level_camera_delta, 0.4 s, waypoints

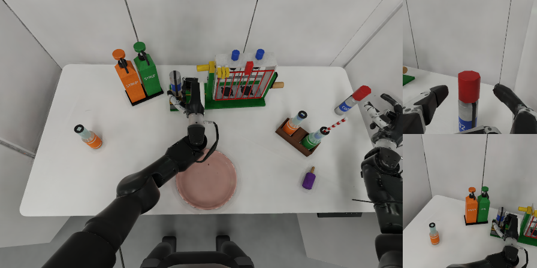R 581 571 377, -38 7 92, 92 -3 39, 55, tips 3 111 186, 5 189 179, 0 118 110, -25 125 117, -49 124 113. L -87 634 452, -88 7 46, 47 6 88, 16, tips 3 132 186, 4 165 183, 10 119 114, 34 124 118, 58 125 113. Camera 717, 3 92 40, 100 -3 0

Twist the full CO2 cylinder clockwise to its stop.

R500500500500500500506t500500500 L501500503503515500484t500500500
